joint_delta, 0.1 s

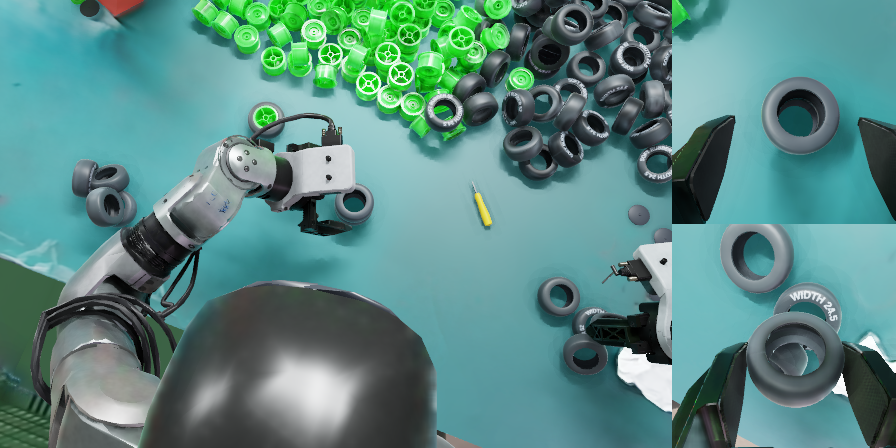R joints -16 -71 3 -3 21 77 67, 173 -311 65, 1 24 -97, 27 -94 -23, 48. L joints -41 38 -31 -10 -6 45 -56, 272 25 53, 13 -69 -72, -98 -18 0, 71. Camera 96 2 722, 21 4 -98, 19 -98 0

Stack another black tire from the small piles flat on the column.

R576475403445529450534489 L476540539430466569458501
